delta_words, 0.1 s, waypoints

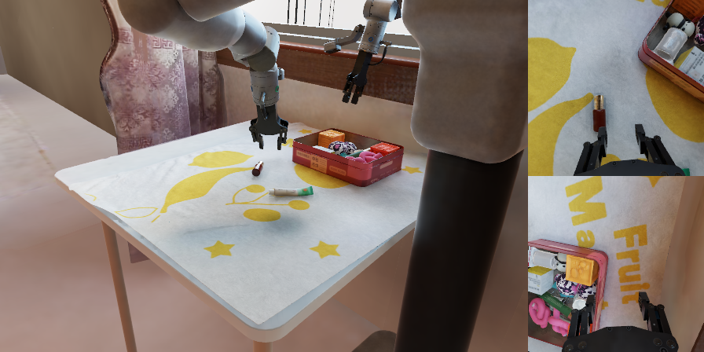R 257 241 1134, -26 96 -9, 59 23 77, 56. L 15 299 887, 7 90 42, 99 0 -17, 37. Camera 384, 0 40 92, 100 0 0

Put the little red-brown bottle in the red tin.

R right 0 tipaway 0 open 1 L left 25 down 8 near 8 tipnear 1 cw 1 close 1
